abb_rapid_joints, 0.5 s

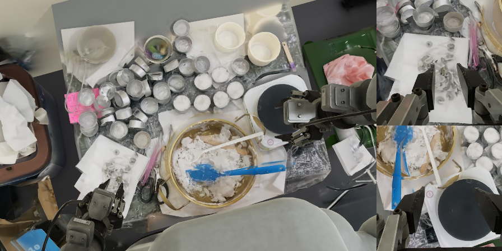R joints -64 3 -6 127 30 -24 -30, 254 -186 142, 13 46 -88, 98 -21 3, 60. L joints 121 -67 -31 -128 -1 24 15, 209 168 66, 56 -30 -77, -47 -88 1, 25. Camera 113 32 1289, 15 -3 -99, -22 -98 0
T_ROB_R: MoveAbsJ [-64.4,3.2,-6.4,126.7,29.8,-23.9,-30.4], vmax, fine, tool0;
T_ROB_R: g_MoveTo 60.0;
T_ROB_L: MoveAbsJ [120.7,-67.2,-30.5,-127.9,-1.4,23.7,14.9], vmax, fine, tool0;
T_ROB_L: g_MoveTo 24.9;

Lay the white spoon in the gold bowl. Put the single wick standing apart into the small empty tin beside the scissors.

T_ROB_R: MoveAbsJ [-65.4,-0.8,-6.8,127.3,33.8,-21.4,-27.0], vmax, fine, tool0;
T_ROB_R: g_MoveTo 60.5;
T_ROB_L: g_MoveTo 25.0;
